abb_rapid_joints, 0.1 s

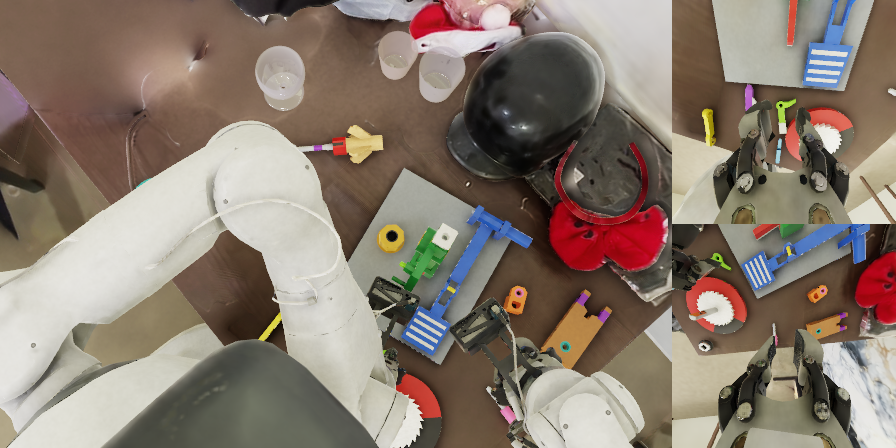R joints 37 -37 -43 -117 -8 -18 48, 368 -170 172, 12 27 -96, 98 -17 7, 24. L joints -12 -100 34 -104 -141 37 63, 261 -27 66, 31 12 -94, 31 -95 -2, 31. Camera 203 -3 1264, 13 12 -98, 69 -72 0
T_ROB_R: MoveAbsJ [36.8,-37.5,-43.2,-117.2,-7.9,-18.0,47.9], vmax, fine, tool0;
T_ROB_R: g_MoveTo 24.3;
T_ROB_L: MoveAbsJ [-11.6,-99.7,33.9,-104.1,-140.7,37.4,62.8], vmax, fine, tool0;
T_ROB_L: g_MoveTo 30.6;

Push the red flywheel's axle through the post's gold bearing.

T_ROB_R: MoveAbsJ [37.0,-36.9,-43.4,-117.9,-7.8,-17.6,48.1], vmax, fine, tool0;
T_ROB_R: g_MoveTo 24.4;
T_ROB_L: MoveAbsJ [-10.0,-98.8,33.7,-104.1,-140.6,36.4,61.2], vmax, fine, tool0;
T_ROB_L: g_MoveTo 30.8;
